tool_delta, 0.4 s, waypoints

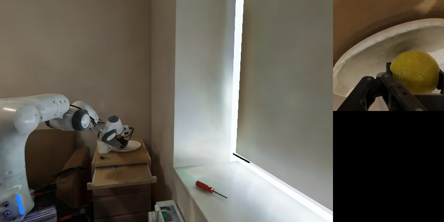R -354 500 1561, -1 74 67, -91 -28 29, 58. Camera 539, 0 14 99, 100 -1 0

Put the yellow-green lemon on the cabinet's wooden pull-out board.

R487498452501500500460
